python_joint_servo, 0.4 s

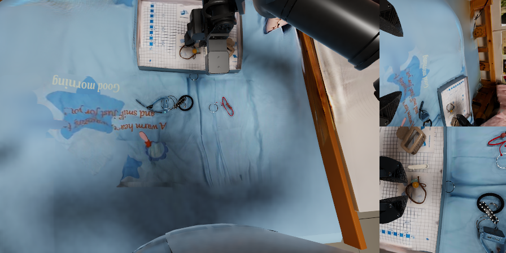R joints -64 -20 73 -67 59 -42 61, 548 -49 134, 30 8 -95, -4 100 7, 22. L joints 32 7 60 -140 2 45 -78, 268 431 280, 75 -35 -57, -40 -92 4, 92. Camera 157 41 680, 24 -9 -97, -7 -99 8
right.servo_j([-1.121, -0.344, 1.269, -1.166, 1.021, -0.725, 1.071])
right.gripper.move(0.022)
left.servo_j([0.566, 0.123, 1.039, -2.437, 0.027, 0.782, -1.360])
left.gripper.move(0.092)

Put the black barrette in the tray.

right.servo_j([-1.108, -0.356, 1.257, -1.213, 1.006, -0.710, 1.101])
right.gripper.move(0.018)
